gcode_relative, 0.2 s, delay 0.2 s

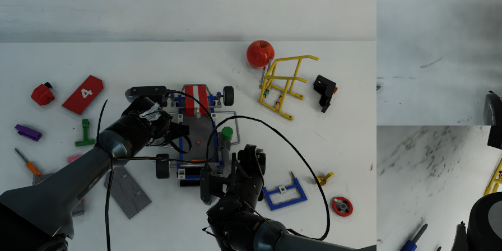R 381 -126 70, 74 -39 -55, 61 2 80, 58. L 458 91 62, 38 2 -92, 4 -100 0, 6. Camera 97 23 684, 53 0 -85, -1 -100 0

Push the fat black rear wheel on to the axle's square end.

T1 G91 G1 X0.1 Y9.2 Z-0.2 A0.1 B0.1 C0.7 S16.5
T2 G91 G1 X0.0 Y0.0 Z0.0 A-0.2 B0.1 C0.1 S0.0
